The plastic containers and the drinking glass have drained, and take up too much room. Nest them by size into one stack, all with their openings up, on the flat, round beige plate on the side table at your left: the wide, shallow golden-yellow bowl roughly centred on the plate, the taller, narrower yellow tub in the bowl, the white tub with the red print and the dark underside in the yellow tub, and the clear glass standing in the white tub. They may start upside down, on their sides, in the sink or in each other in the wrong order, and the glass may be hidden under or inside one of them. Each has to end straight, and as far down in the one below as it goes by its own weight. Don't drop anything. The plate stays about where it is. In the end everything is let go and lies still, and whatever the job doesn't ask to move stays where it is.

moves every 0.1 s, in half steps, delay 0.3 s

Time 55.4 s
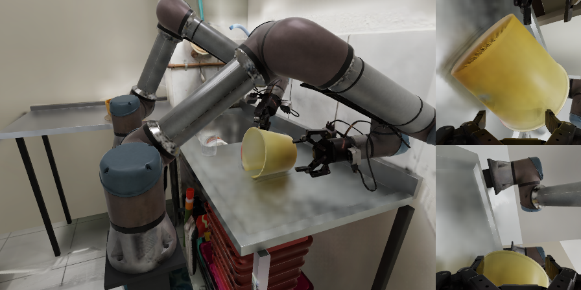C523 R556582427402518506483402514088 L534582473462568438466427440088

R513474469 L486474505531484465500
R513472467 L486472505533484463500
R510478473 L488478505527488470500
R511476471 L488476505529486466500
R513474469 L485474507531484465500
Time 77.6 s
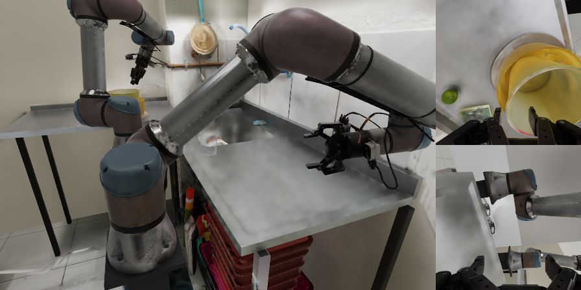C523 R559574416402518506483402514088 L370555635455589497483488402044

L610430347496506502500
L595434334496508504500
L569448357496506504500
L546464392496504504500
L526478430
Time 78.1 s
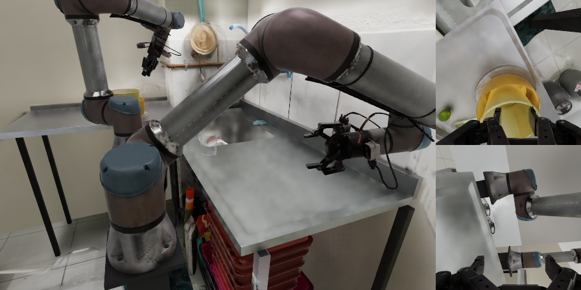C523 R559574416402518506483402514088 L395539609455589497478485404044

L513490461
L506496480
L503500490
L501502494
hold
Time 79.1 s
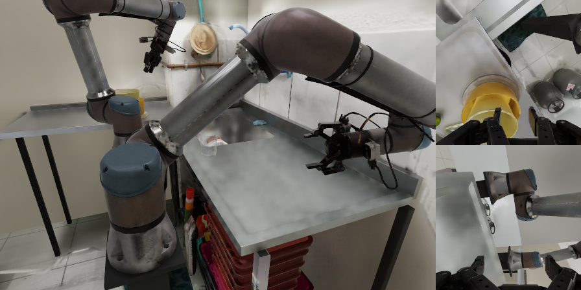C523 R559574416402518506483402514088 L401535595453588496477483404044

L507504509500502500500
L528518525498508504500
L560540545493518509500
L604568569489530515500
L651600590486542521500
L694634599482552526500
L662614578486544523500
L690642575484550527500
L715672563481558530500
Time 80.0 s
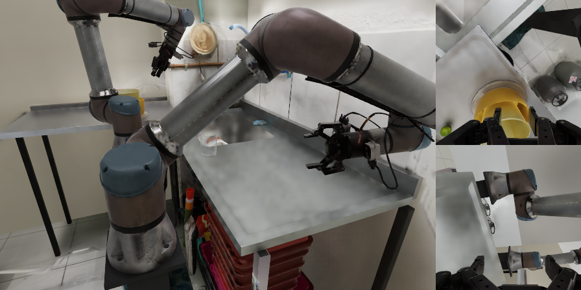C523 R559574416402518506483402514088 L415544604447585498466476409044

L677644546486546525500
L706680534483556531500
L653636519488540523500
L680674506485550529500
L700710487485558533500
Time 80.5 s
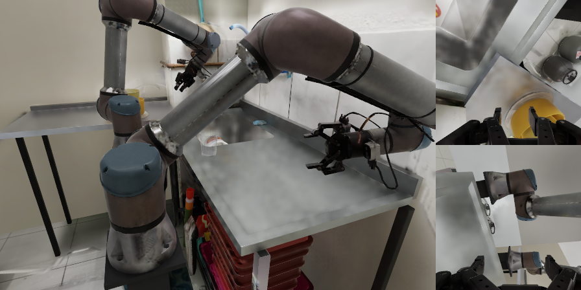C523 R559574416402518506483402514088 L443567614436576506448462424044

L664676484488548527500
L676706465487554531500
L627654469492540523500
L635680454490546527500
L634700439489550529500
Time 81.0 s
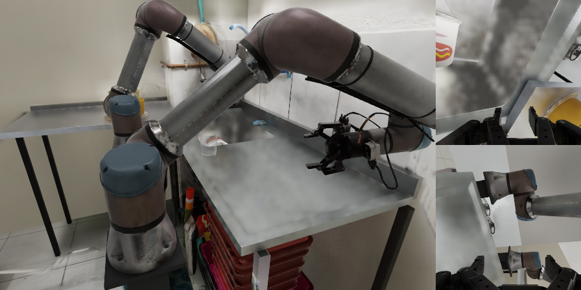C523 R559574416402518506483402514088 L469594614428567519437449442044

L607662449492540523500
L602672439492542525500
L588664435494540526500
L576652438494536524500
L559622449496530518500
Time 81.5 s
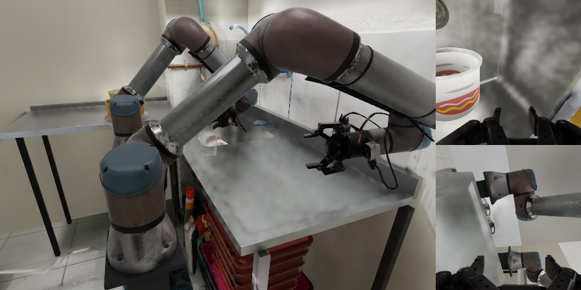C523 R559574416402518506483402514088 L488620607426558533433437460044

L537584463497520512500
L522550478499512508500
L513526489500506504500
L508512495
L506506499
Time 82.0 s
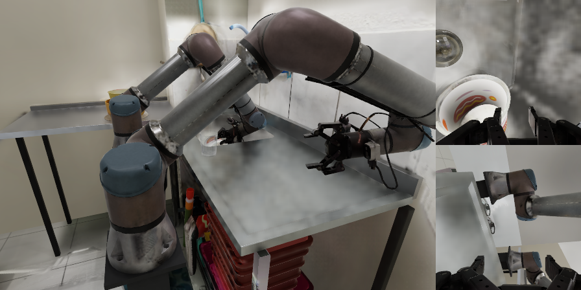C523 R559574416402518506483402514088 L497639599426552543435430472044

L504502498
hold
hold
hold
hold
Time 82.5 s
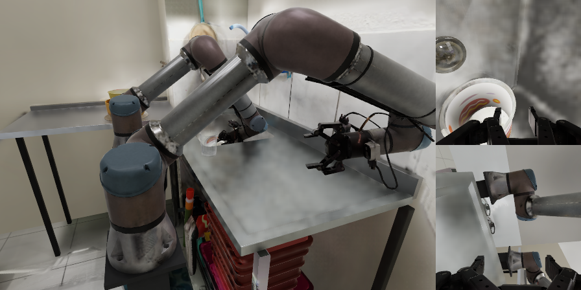C523 R559574416402518506483402514088 L498640599426551544435429473044

hold
L495502506
L491504509498502500500
L484510517496502498500
L476514524
L476514522
L474516524
L470518523
L472518520
L470520519
L468524519
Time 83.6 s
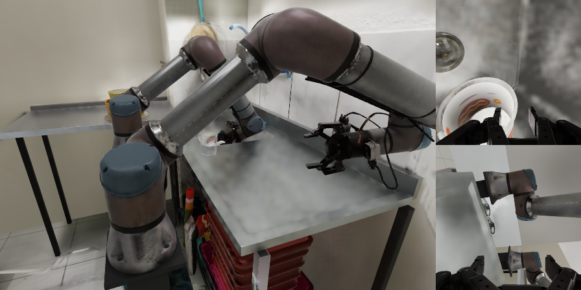C523 R559574416402518506483402514088 L495642602427552544434429474044

L471520515
L468522517
L468522517
L471520515
L473520516
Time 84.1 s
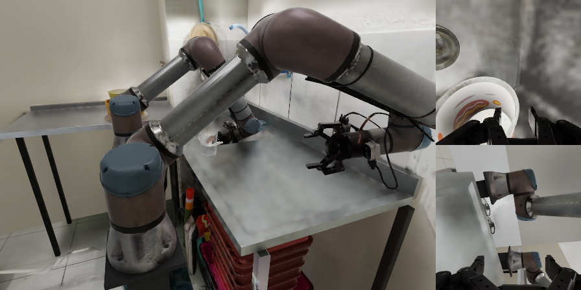C523 R559574416402518506483402514088 L491645605427553544434429475044

L473518514
L479514510
L483512509
L488508505498500500460
L492506503498500500460
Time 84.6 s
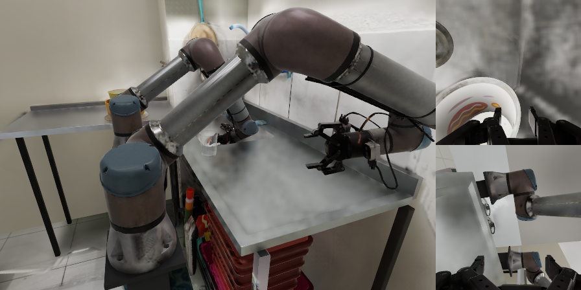C523 R559574416402518506483402514088 L487648607427553544434429475044

L494504501498500500460
L496502500
L496502500498500500469
L496502500498500500484
L496496498500500500493
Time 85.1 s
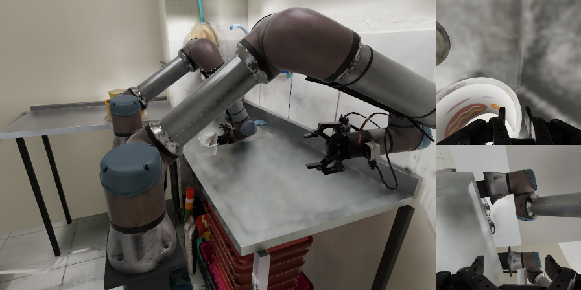C523 R559574416402518506483402514088 L486649608427553544434429475017

L498494498500500500493
L498494498500500500493
L498496500
L500496500
hold
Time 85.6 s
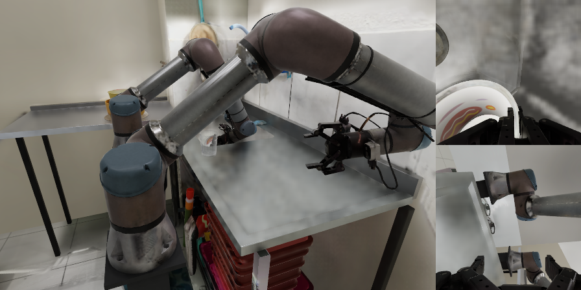C523 R559574416402518506483402514088 L486649607427553544434429475008

hold
L500486500
L500474500
L500464500
L500458500
L500454500
L500454500
L500464500
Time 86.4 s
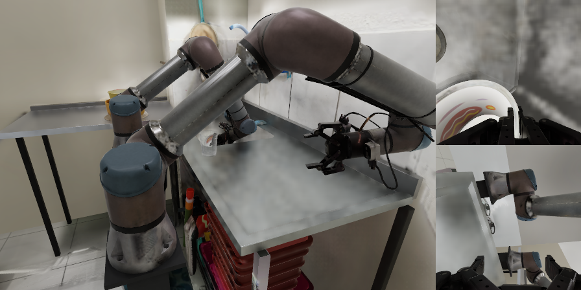C523 R559574416402518506483402514088 L486645607427553544434429475008

L500476500
L500486500
L500494500
hold
hold
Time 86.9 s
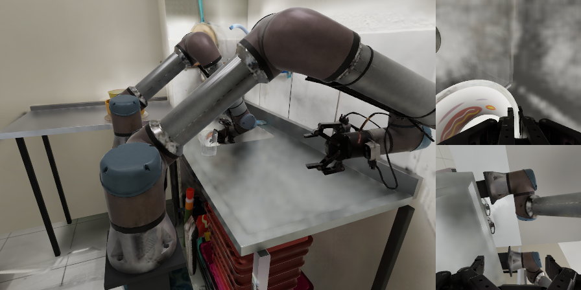C523 R559574416402518506483402514088 L486640607427553544434429475008

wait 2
L498496498498498498493
L495482492497492494493
L487458483493482485493
L480426472490470475492
L474396458485456463493
L467366441480446452493
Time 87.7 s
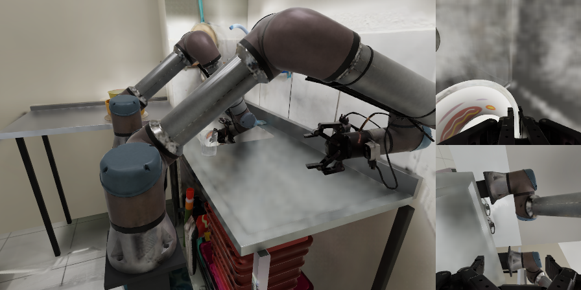C523 R559574416402518506483402514088 L485638607427554542433430475008

L465340423477436442493
L464316406472430433492
L465294391468426425492
L469276377467424419492
L477324402474442435493
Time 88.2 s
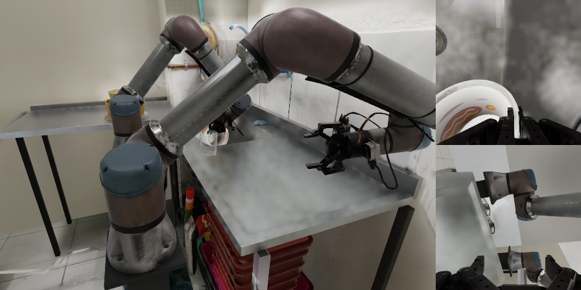C523 R559574416402518506483402514088 L481620599434573518427443462008

L479314392472442433493
L480304384470444429492
L480282368467442421492
L483324392474456435492
L482316386474458433492
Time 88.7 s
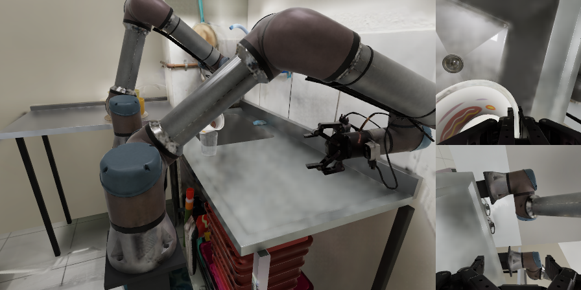C523 R559574416402518506483402514088 L477590583465593487426464443008

L478312382474460431493
L475300373472460427492
L471298369472464427492
L471310373474468429492
L472332385477474438493
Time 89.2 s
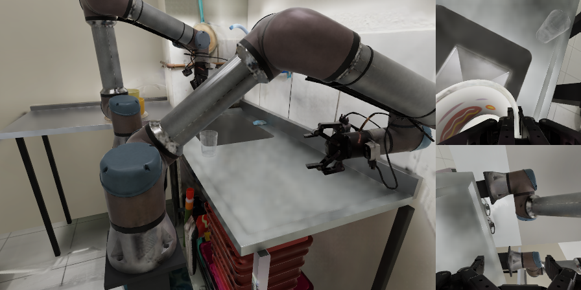C523 R559574416402518506483402514088 L474561565506595469431481430008

L474364405482480448493
L480400430487486463493
L486436455492492477492
L490464473495496488493
L495482486499498494493
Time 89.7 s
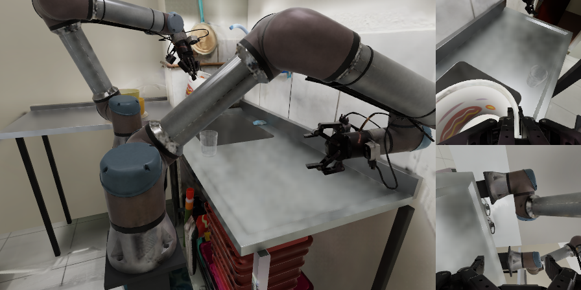C523 R559574416402518506483402514088 L470535548540583462438494422008

L497492494
L498496498
hold
hold
hold
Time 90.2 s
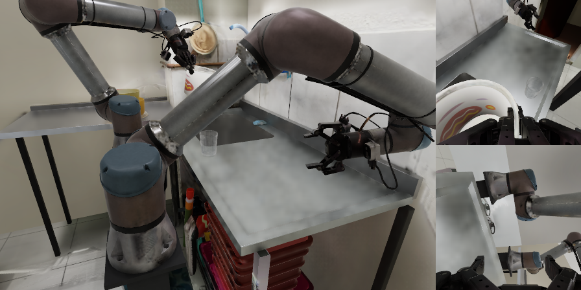C523 R559574416402518506483402514088 L469531545546580461439496421008

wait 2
L499502506500498500493
L494500526498490498492
L483500553498480496492
L468498588499468494493
L447498624499454492493
L422496656499442490493
L392494681499430486492
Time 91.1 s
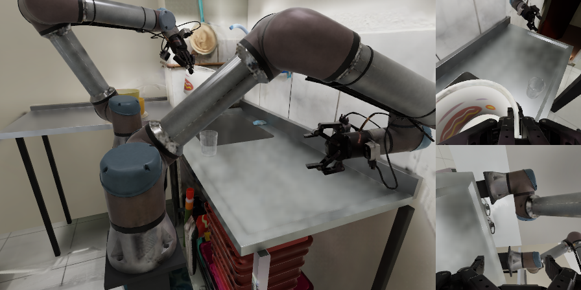C523 R559574416402518506483402514088 L468531548548579463444496418008

L356494698501422484492
L319494705502414482492
L349496659501434486492
L322496653503430486493
L295498645505428486493
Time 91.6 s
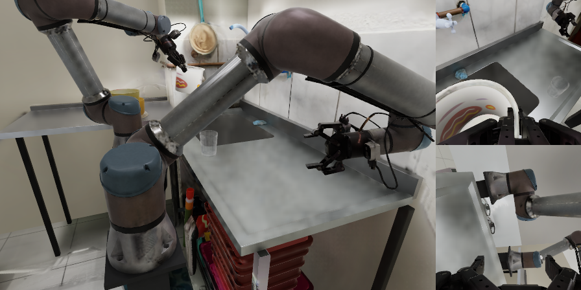C523 R559574416402518506483402514088 L453531574563576482474498403008

L332498610505442490493
L300498607505436490493
L275500595507434489492
L245500586507428489493
L292500562507442491493
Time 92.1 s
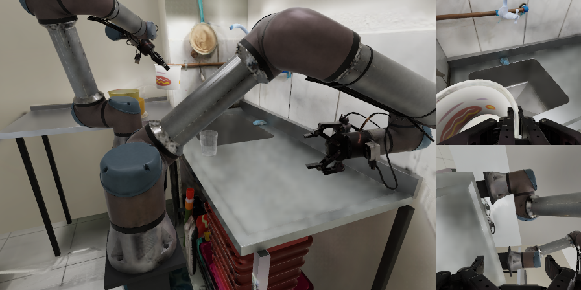C523 R559574416402518506483402514088 L426531595570571507509500400008

L287502546507444493493
L295502528507448493492
L300502517507450493492
L319502508507454495493
L359500502506464497492
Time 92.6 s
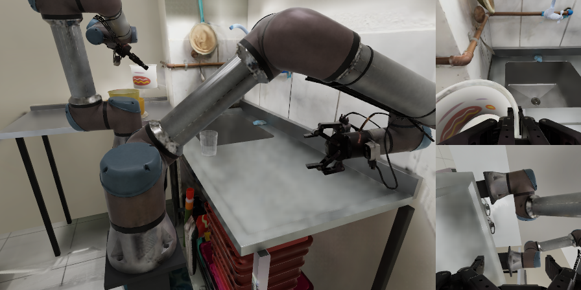C523 R559574416402518506483402514088 L393531605567567531540502409008

L406500500504476498493
L446498499504486498493
L472498502502494500493
L486498501
L494498501
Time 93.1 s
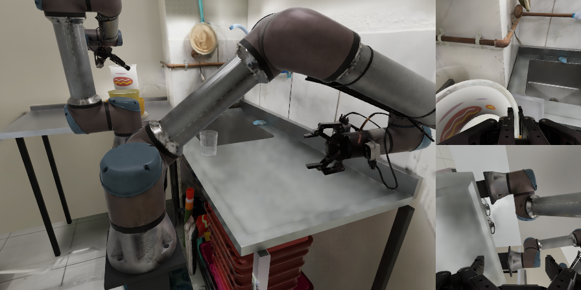C523 R559574416402518506483402514088 L371532606561564546558503418008

L496498502
hold
hold
hold
hold
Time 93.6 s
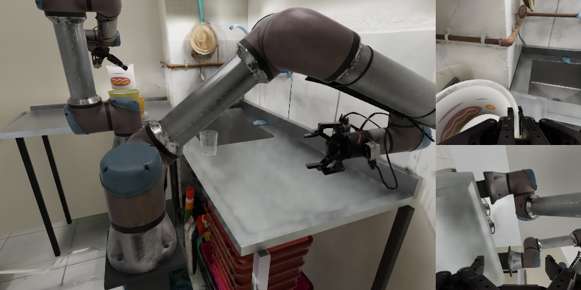C523 R559574416402518506483402514088 L369531606561564547558504419008

hold
L502512502
L502524504496500502493
L501534506
L502544504496500504492
L502548504
L502550502
L502552502
L502552500498500502493
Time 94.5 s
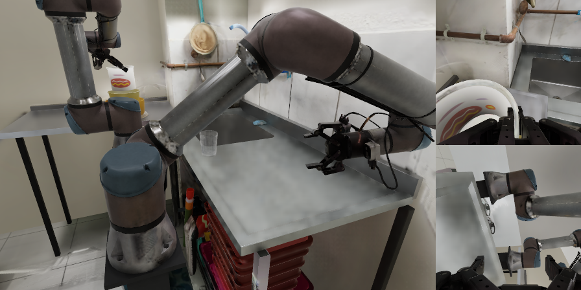C523 R559574416402518506483402514088 L369535607560566546558504419008

L502552500
L502548500
L502548500
L502548500
L502548500
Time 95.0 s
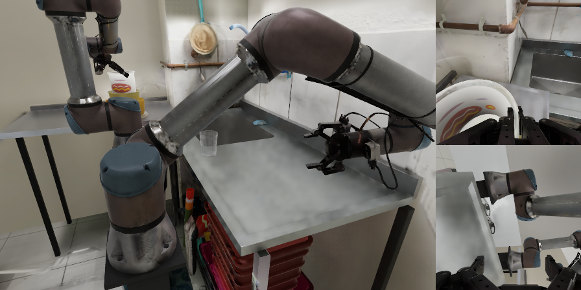C523 R559574416402518506483402514088 L369542607559567545558504419008

L500550498
L500552498
L500550498
L500550498
L500546498
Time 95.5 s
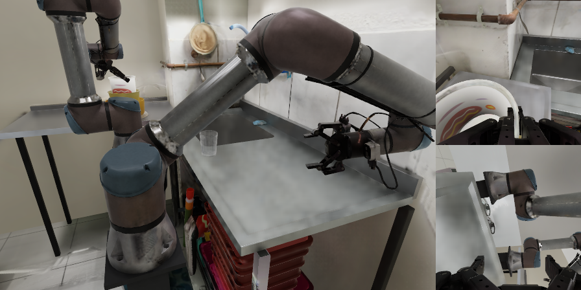C523 R559574416402518506483402514088 L369549608559567545558504419008

L502538498
L502530498
L502522498
L502516498
L500512498
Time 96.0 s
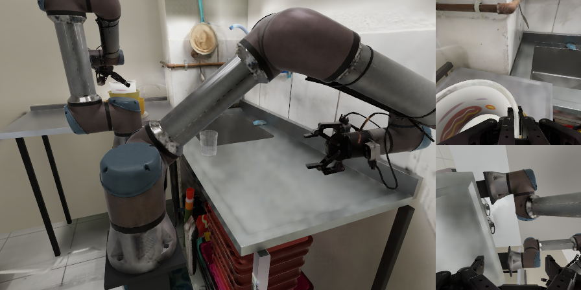C523 R559574416402518506483402514088 L369556608559567545558503419008

L502508498
L502508498498500500536
L502506498498500500537
L500506498498500500537
L500506498498500500537
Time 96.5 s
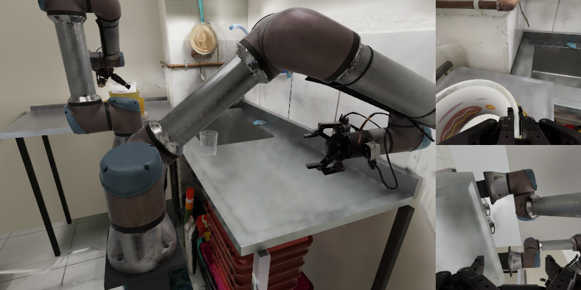C523 R559574416402518506483402514088 L369557608559567545558504419008

L502504498498500500526
L502502498500500500512
hold
hold
hold
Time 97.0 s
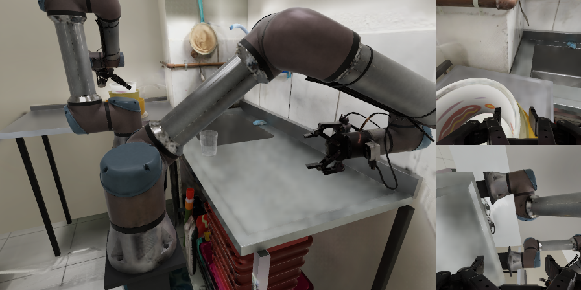C523 R559574416402518506483402514088 L369558608559567545558503419045

hold
hold
hold
hold
L492490495
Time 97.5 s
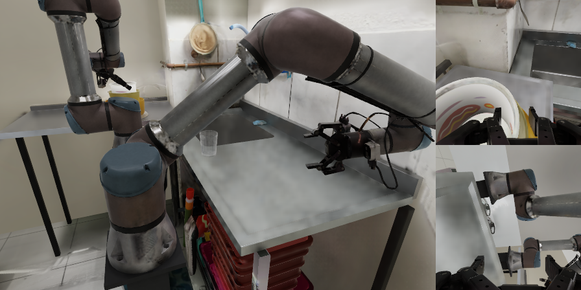C523 R559574416402518506483402514088 L369558607559567545558504419044

L485484491
L483484488
L479476486
L475474484
L474470482
L472468481
L472468479
L470466479
